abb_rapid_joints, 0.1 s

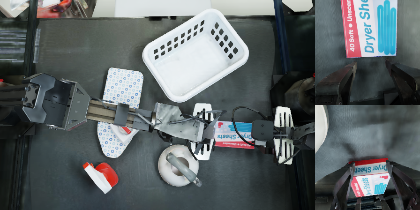R joints -11 51 -41 8 62 174, 92 161 28, -5 31 -95, -99 10 8, 50. L joints 48 -25 67 -22 39 69, 108 312 28, -3 -31 -95, -100 10 0, 49. Camera 146 5 773, -19 0 -98, 1 100 -1
T_ROB_R: MoveAbsJ [-11.3,50.6,-40.6,7.6,61.7,173.7], vmax, fine, tool0;
T_ROB_R: g_MoveTo 49.6;
T_ROB_L: MoveAbsJ [48.3,-25.2,67.2,-22.1,39.0,69.0], vmax, fine, tool0;
T_ROB_L: g_MoveTo 48.6;

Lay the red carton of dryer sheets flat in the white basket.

T_ROB_R: MoveAbsJ [-11.3,50.8,-40.6,7.6,61.6,173.6], vmax, fine, tool0;
T_ROB_R: g_MoveTo 49.7;
T_ROB_L: g_MoveTo 49.8;
